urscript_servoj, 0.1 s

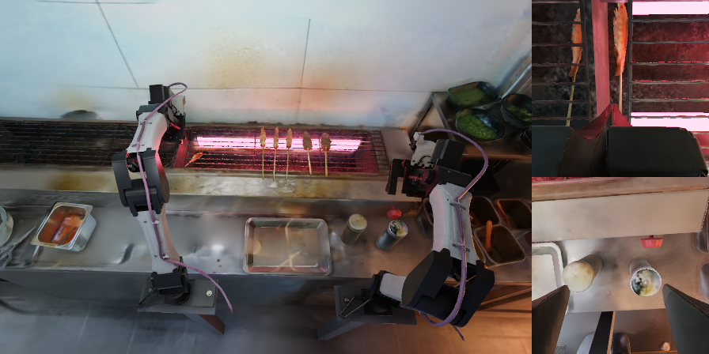R joints -20 72 62 -45 -12 -13, 294 -367 331, 61 0 -79, -4 -100 -3, 87. L joints 10 119 105 -43 6 8, 497 367 280, 55 0 -84, 0 -100 0, 0. Camera -176 30 1063, 56 2 -83, 4 -100 0
servoj([-0.3484, 1.2491, 1.0881, -0.7783, -0.2065, -0.2270]) # right
rq_move(0) # right
servoj([0.1772, 2.0789, 1.8304, -0.7484, 0.0964, 0.1445]) # left
rq_move(255) # left

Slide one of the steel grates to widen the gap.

servoj([-0.3059, 1.2708, 1.1452, -0.7811, -0.1778, -0.2177]) # right
servoj([0.1748, 2.0809, 1.8332, -0.7427, 0.0918, 0.1427]) # left
